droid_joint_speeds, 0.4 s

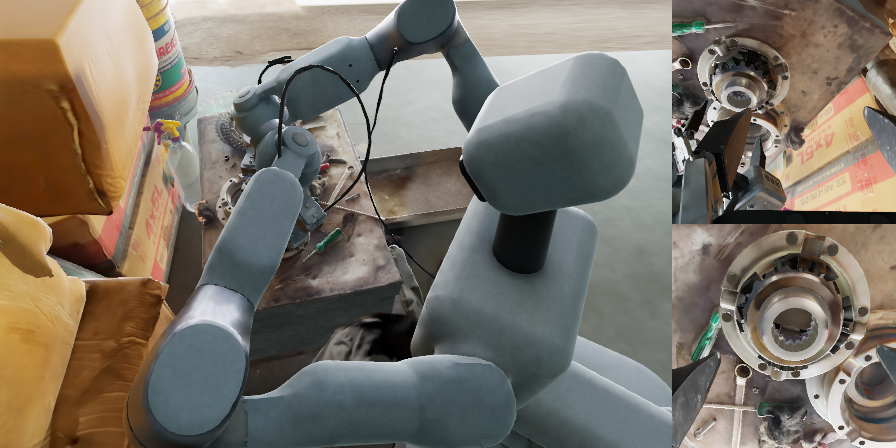R joints -118 -71 73 81 51 -20 -65, 526 -108 176, 0 0 -100, 95 30 0, 99. L joints -62 -57 73 -111 -1 -31 73, 440 21 287, 32 -11 -94, 34 94 0, 74. Camera 61 430 1016, 29 -54 -79, -88 -48 0

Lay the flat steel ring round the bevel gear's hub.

done
